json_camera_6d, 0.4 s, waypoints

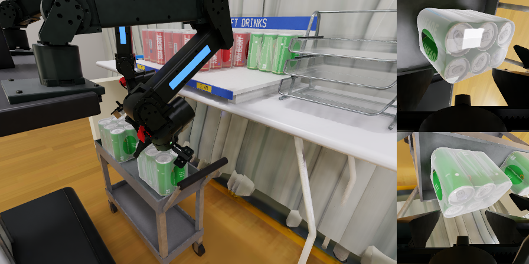R -94 54 660, -1 33 94, -81 -56 19, 86. L -182 -8 761, 29 95 -11, 65 -27 -70, 86. Camera 205, 2 -89 -45
{"right": {"position": [-0.094, 0.054, 0.660], "rotation": [-0.591, 0.760, -0.270, -0.807, -0.560, 0.189], "gripper": 0.086}, "left": {"position": [-0.182, -0.008, 0.761], "rotation": [0.700, -0.132, 0.702, 0.654, -0.274, -0.705], "gripper": 0.086}}

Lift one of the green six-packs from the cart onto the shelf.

{"right": {"position": [-0.098, 0.076, 0.675], "rotation": [-0.598, 0.754, -0.270, -0.801, -0.566, 0.193], "gripper": 0.086}, "left": {"position": [-0.178, 0.016, 0.771], "rotation": [0.701, -0.152, 0.696, 0.648, -0.271, -0.712], "gripper": 0.086}}
